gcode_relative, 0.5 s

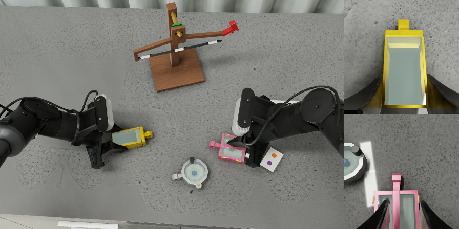R 293 -102 66, 12 56 -82, 98 -21 0, 29. L 291 171 23, 15 -60 -78, -97 -25 1, 40. Camera -1 -5 715, 46 7 -88, 6 -100 -4

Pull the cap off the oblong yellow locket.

T1 G91 G1 X-29.3 Y23.1 Z21.2 A12.5 B-0.5 C-30.7 S33.0
T2 G91 G1 X-29.6 Y-21.8 Z33.2 A-3.2 B-0.8 C-0.9 S0.0
